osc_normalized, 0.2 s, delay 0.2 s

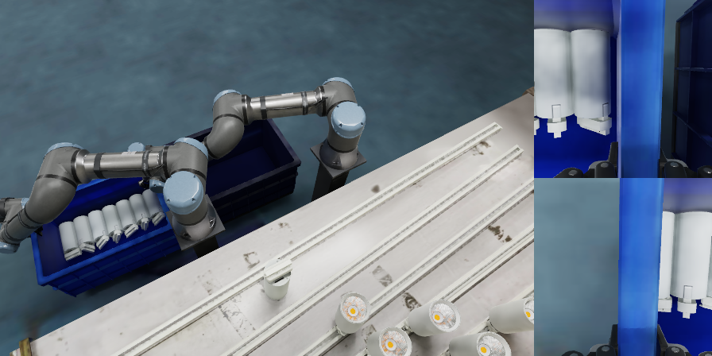R -481 -971 329, 1 1 -100, 3 100 1, 31. L -464 -395 326, 1 2 -100, 2 100 2, 31. Camera 570 -327 1803, -47 25 -85, 48 88 0

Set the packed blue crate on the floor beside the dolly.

[0.001, 0.000, -0.003, 0.000, 0.000, 0.000, 0.99, 0.002, 0.000, 0.000, 0.000, 0.000, 0.000, 0.99]
